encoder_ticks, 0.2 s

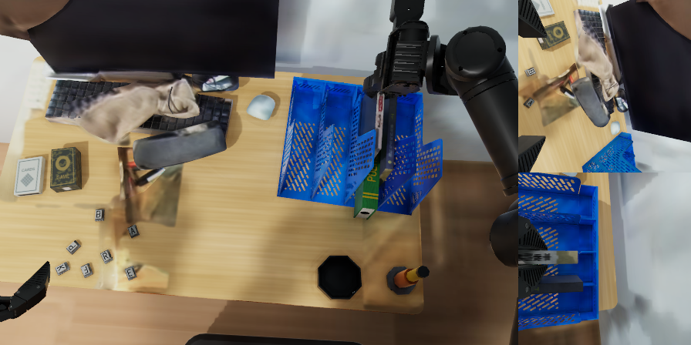R joints -88 -21 74 -44 -138 59 -66, 642 -157 232, 29 -1 -96, -8 -100 -1, 17. L joints 37 25 81 -146 25 66 -72, 266 459 302, 76 -28 -59, -34 -94 0, 108. Camera 148 61 1071, 34 2 -94, 6 -100 0
1044,1809,2887,1544,474,2717,1297,17,2473,2331,2974,383,2334,2800,1224,108

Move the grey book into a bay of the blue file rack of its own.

1034,1797,2875,1521,433,2719,1247,0,2473,2331,2974,383,2334,2800,1224,108
